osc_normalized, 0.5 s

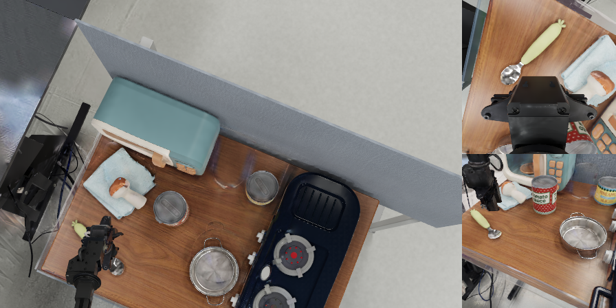R 292 132 65, 7 3 -100, 90 44 8, 21. Camera 356 -100 1444, 14 7 -99, 42 -91 0

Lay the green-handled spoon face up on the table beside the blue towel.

[0.082, -0.123, -0.038, -0.235, -0.107, 0.523, 0.19]
